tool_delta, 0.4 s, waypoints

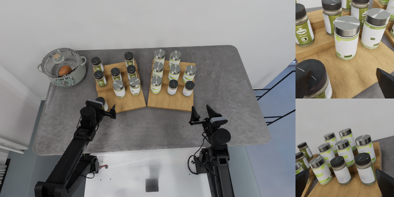R 266 765 345, -24 2 97, 92 34 22, 88. L -225 828 393, 24 48 84, 96 -1 -27, 86. Camera 976, 0 89 46, 100 0 0

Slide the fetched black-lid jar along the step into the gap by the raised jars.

R500500500 L481450458511507495500
